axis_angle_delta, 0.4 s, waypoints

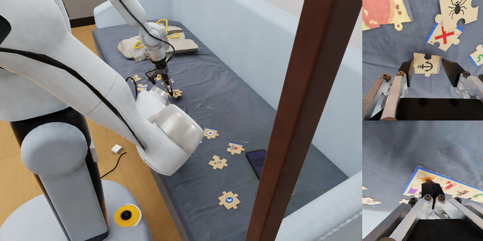R 397 84 11, 42 22 -88, -47 89 0, 0. L 482 386 39, 24 -3 -97, 19 98 1, 52. Camera 81 -682 823, 30 70 -64, 92 -40 -1

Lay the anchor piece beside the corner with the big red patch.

right position: 0.0 0.0 0.0
left position: -3.7 -3.0 -0.6; rotation: -0.10 -0.01 0.99 9.0; gripper: 4.1
